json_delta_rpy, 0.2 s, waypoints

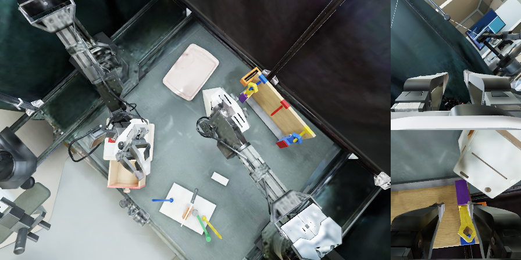R 222 7 138, 56 -3 -83, 19 98 10, 34. L -140 57 319, -35 -88 31, -73 5 -68, 24. Camera -29 -15 885, 11 10 -99, 69 -72 0

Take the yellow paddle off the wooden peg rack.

{"right": {"position": {"x": 15.5, "y": 7.1, "z": 13.5}, "rotation": {"roll": -1.5, "pitch": -2.4, "yaw": 2.0}, "grip": 0.54}, "left": {"position": {"x": 0.0, "y": 0.1, "z": 0.3}, "rotation": {"roll": -0.1, "pitch": 0.0, "yaw": 0.0}, "grip": 0.40}}
